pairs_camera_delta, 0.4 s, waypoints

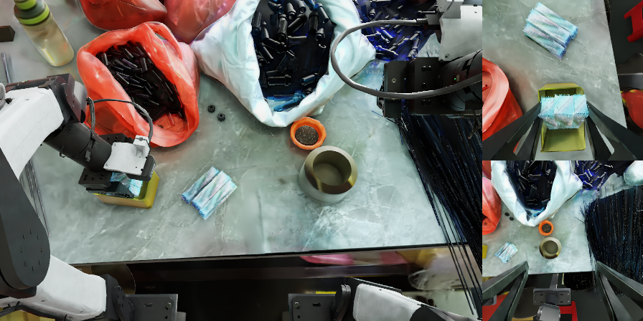R 247 -88 465, -1 -3 100, 100 0 1, 98. L -216 37 661, 37 47 80, -16 88 -44, 61. Camera 697, 2 -43 -90

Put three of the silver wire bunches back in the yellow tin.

R: position x=+0 y=+0 z=+0 | L: position x=-7 y=-3 z=+0 rotation rx=+0.5 ry=-0.2 rz=-0.5 grip=-36
